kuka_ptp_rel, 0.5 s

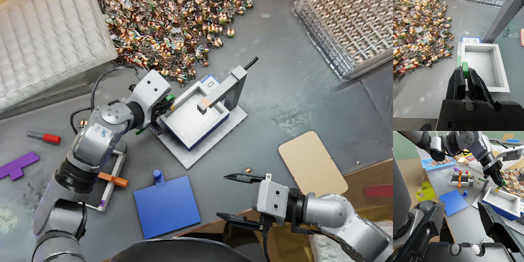R joints 3 -72 23 -38 42 -2 33, 157 -49 143, 17 92 -34, 98 -19 0, 60. L joints -42 36 -21 -4 -22 58 -26, 363 66 78, 53 -55 -65, -72 -69 0, 8. Camera 107 3 718, 28 0 -96, 2 -100 0

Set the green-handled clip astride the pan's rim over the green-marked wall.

R: GRIP(59.7)
L: PTP_REL {A1 0.05, A2 -0.28, A3 -0.14, A4 0.19, A5 0.14, A6 0.14, A7 0.27}
L: GRIP(28.4)
